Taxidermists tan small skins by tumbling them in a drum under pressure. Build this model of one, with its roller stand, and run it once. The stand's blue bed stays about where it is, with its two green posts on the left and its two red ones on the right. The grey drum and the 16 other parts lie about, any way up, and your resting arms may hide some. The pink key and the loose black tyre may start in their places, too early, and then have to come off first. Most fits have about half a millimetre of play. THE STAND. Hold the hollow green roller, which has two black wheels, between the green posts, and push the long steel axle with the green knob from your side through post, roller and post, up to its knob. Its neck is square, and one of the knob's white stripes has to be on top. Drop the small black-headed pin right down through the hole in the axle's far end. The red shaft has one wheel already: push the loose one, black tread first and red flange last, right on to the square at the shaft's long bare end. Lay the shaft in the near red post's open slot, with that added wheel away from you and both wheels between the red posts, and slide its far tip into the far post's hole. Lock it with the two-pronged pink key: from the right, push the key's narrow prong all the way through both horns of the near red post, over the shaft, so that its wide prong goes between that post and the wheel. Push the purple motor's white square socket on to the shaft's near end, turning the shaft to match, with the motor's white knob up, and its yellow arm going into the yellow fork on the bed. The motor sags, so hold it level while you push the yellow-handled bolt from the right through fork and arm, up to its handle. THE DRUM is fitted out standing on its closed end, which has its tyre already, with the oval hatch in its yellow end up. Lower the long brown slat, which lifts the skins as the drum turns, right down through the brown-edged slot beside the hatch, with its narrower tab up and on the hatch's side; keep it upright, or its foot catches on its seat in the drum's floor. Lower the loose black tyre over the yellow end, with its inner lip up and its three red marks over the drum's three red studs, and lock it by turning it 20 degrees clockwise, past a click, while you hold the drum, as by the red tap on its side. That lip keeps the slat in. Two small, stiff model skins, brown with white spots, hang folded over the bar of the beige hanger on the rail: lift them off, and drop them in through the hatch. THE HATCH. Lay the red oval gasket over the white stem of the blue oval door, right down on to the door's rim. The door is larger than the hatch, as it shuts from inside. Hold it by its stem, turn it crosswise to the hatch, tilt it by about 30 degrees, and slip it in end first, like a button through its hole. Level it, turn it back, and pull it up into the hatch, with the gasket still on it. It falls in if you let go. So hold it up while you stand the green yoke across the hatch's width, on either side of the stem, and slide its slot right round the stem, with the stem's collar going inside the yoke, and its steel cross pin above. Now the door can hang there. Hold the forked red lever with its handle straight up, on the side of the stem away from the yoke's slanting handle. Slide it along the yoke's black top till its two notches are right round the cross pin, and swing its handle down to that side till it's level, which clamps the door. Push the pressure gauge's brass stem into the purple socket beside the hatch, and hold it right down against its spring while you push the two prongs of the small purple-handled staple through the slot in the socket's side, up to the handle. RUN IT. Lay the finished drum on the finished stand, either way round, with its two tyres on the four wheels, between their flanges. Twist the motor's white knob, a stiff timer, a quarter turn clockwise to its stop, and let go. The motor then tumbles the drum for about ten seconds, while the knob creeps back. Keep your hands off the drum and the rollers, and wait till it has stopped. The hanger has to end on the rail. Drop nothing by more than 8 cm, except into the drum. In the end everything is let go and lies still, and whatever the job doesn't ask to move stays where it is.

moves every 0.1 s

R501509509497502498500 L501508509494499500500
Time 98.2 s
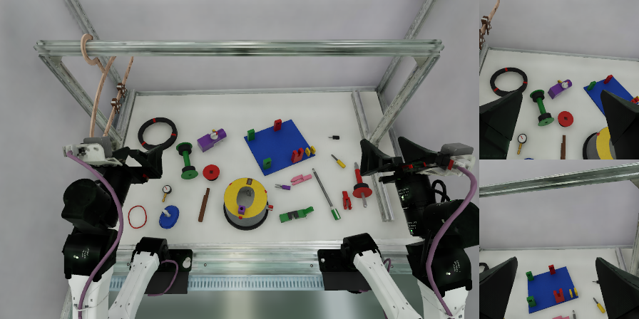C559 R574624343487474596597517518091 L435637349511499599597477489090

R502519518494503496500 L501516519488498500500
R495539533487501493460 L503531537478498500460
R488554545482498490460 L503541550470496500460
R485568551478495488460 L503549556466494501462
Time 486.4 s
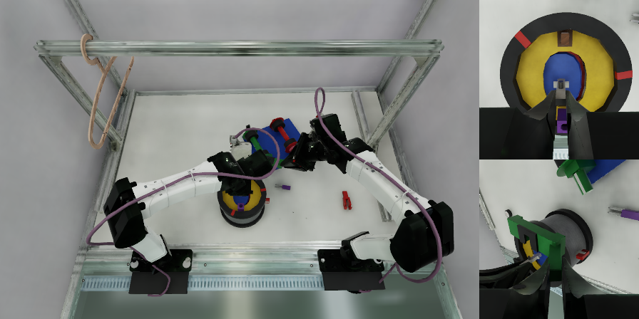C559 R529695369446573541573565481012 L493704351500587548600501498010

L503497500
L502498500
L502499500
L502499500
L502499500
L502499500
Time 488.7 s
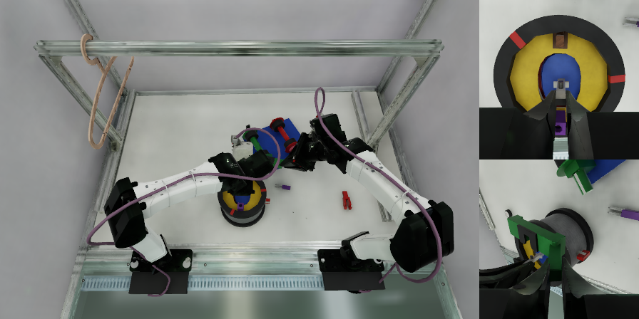C559 R529695369446573541573565481012 L494704351502587550600498498010

L497504498
L497502498
L497501498
L497500498
L498500498
L497500499
L497500499
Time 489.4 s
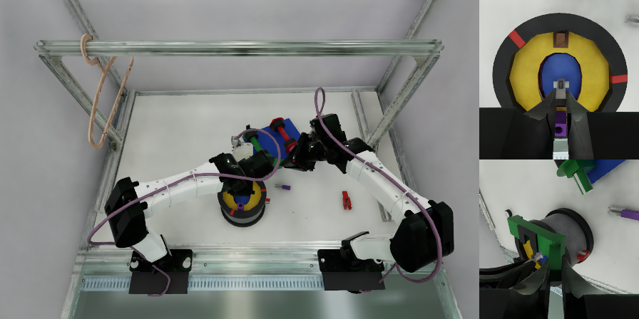C559 R529695369446573541573565481012 L494705351502587549600499498010

L498500499
hold
hold
hold
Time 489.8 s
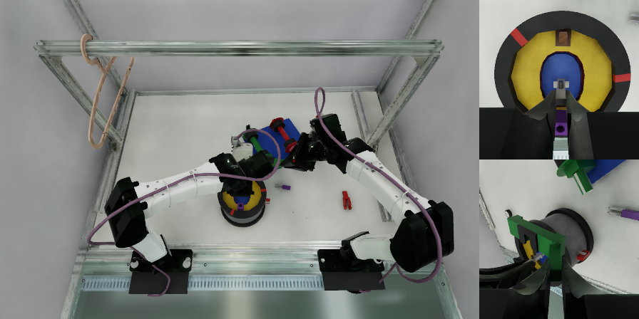C559 R529695369446573541573565481012 L494705351501587548600500498010

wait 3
L501499501500502499491
L501498502500503499491
L502498502500504499491
L502497502501504499491
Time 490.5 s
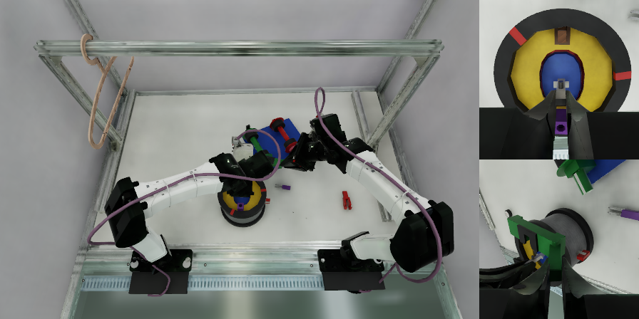C559 R529695369446573541573565481012 L494706350502588548600500496010

L502496503501503499491
L502496503
L502495503
L502494503
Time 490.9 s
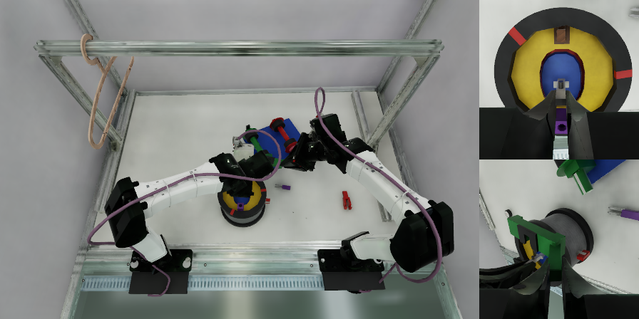C559 R529695369446573541573565481012 L494706350502588547600501494010

L502493503
L502492503
L502491503
L502490503
L502490503
L503490503
L503490504
L503490504502501497491
L503492503
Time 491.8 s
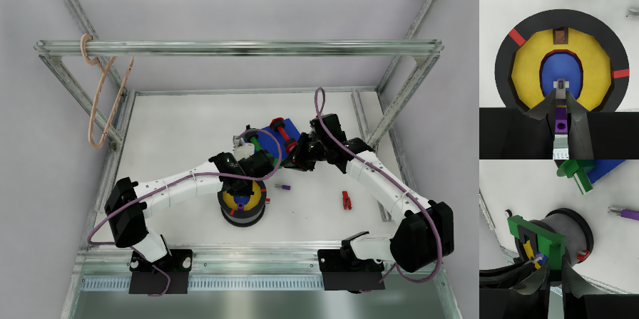C559 R529695369446573541573565481012 L494705350502588548600501494010

L501494502
L501495502
L501495502
L501495502
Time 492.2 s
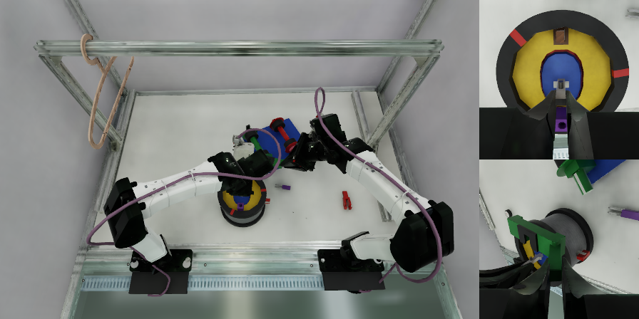C559 R529695369446573541573565481012 L494704351503588548600500493010

L502497502
L502497501
L502497501
L502497501
L501498501
L501499501
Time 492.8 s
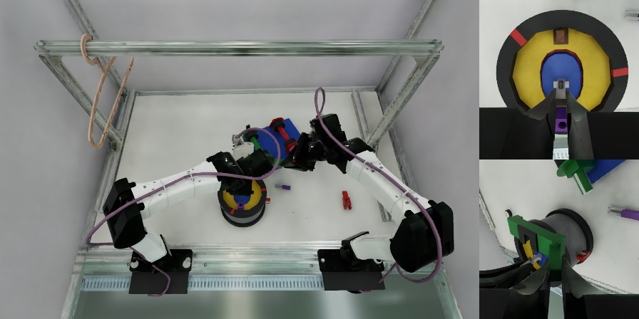C559 R529695369446573541573565481012 L494703351504588548600499493010

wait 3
L501501501
L501503501
L501504501
L500505502
L499505501
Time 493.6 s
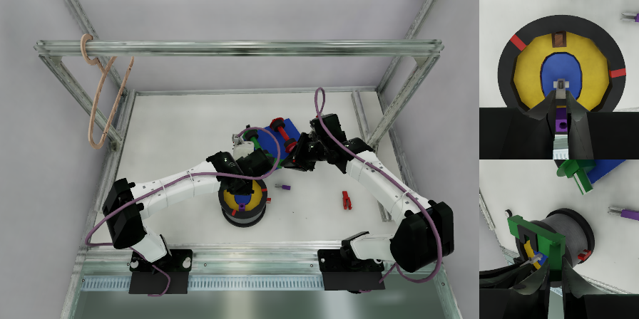C559 R529695369446573541573565481012 L495703351505587549600498493010

L499506501
L499506501
L499506501
L499506501
L499506501
L499506501
L499506500
